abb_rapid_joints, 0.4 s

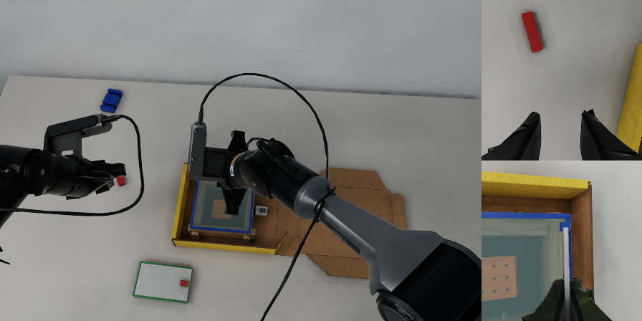R joints 44 107 -77 0 34 -49, 339 24 122, 34 34 -88, 94 -3 35, 2. L joints -8 77 -52 -6 47 -20, 295 236 159, 35 -11 -93, 21 -96 19, 24. Camera 14 -31 821, 45 3 -89, 6 -100 0
T_ROB_R: MoveAbsJ [43.5,106.9,-76.7,0.5,34.3,-49.4], vmax, fine, tool0;
T_ROB_R: g_MoveTo 2.4;
T_ROB_L: MoveAbsJ [-8.2,76.8,-51.9,-6.5,47.1,-20.1], vmax, fine, tool0;
T_ROB_L: g_MoveTo 24.3;

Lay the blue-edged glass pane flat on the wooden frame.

T_ROB_R: MoveAbsJ [43.3,107.3,-76.4,0.6,33.9,-49.3], vmax, fine, tool0;
T_ROB_R: g_MoveTo 0.0;
